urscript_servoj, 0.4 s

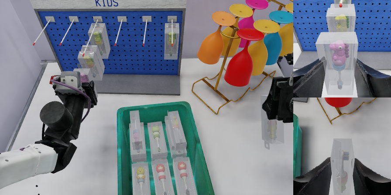R joints -3 49 61 -45 -7 -3, 257 -298 274, 84 7 -53, 8 -100 -1, 30. L joints -18 75 24 62 -17 3, 384 227 232, 99 -3 17, -3 -100 0, 47. Camera -122 -4 751, 65 5 -76, 2 -100 -4
servoj([-0.0604, 0.8620, 1.0640, -0.7852, -0.1259, -0.0598]) # right
rq_move(171) # right
servoj([-0.3160, 1.3147, 0.4162, 1.0801, -0.3030, 0.0547]) # left
rq_move(121) # left

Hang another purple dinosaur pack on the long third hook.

rq_move(210) # right
servoj([-0.2858, 1.4083, 0.4772, 1.1889, -0.2513, 0.0658]) # left
rq_move(156) # left
